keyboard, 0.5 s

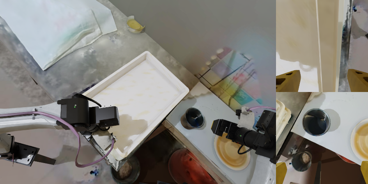R 502 577 165, 13 88 46, 97 -1 -25, 94. L -14 669 170, 22 97 15, -69 26 -68, 58. Camera 884, 19 87 45, 98 -22 0

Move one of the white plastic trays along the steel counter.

L> a2 f14 s1 e1 j2 x20
